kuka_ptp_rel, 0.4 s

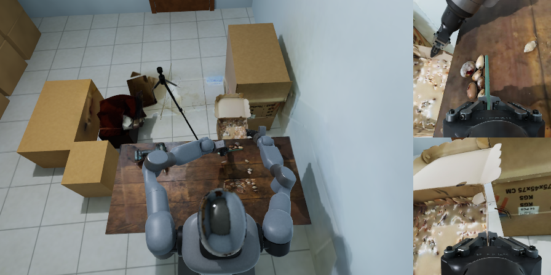R joints -7 69 -33 23 72 -14 -12, 794 -269 -39, 74 24 -63, 11 -96 -24, 4. L joints -18 -77 84 -63 -55 16 20, 597 -119 16, 26 -53 -81, -96 -9 -25, 8. Camera -86 31 1419, 49 0 -87, -4 -100 -2

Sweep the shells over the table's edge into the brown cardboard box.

R: GRIP(0.0)
L: PTP_REL {A1 0.47, A2 -2.10, A3 0.06, A4 6.33, A5 1.22, A6 -2.87, A7 2.56}
L: GRIP(0.0)
